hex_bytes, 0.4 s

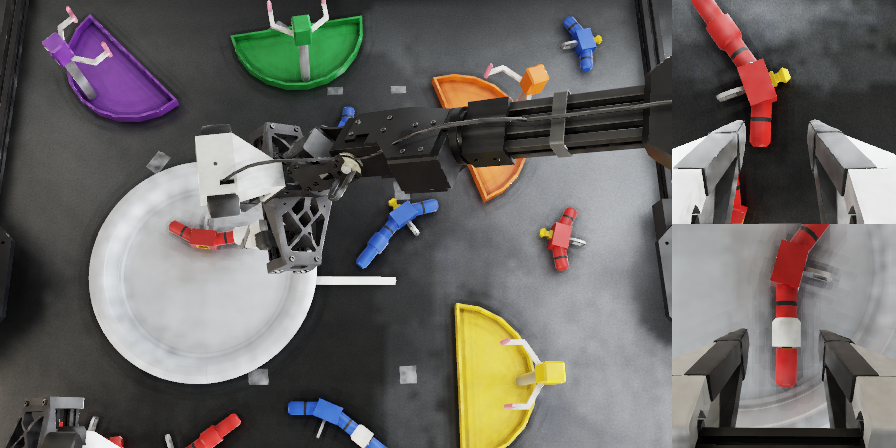R -98 747 217, -56 82 -9, -16 1 99, 38. L -208 741 -48, 59 81 0, 1 -1 -100, 34. Camera 802, 0 96 28, 100 0 0

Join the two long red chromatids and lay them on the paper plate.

7F27FE80680080080068880F7FF7EE800800800794
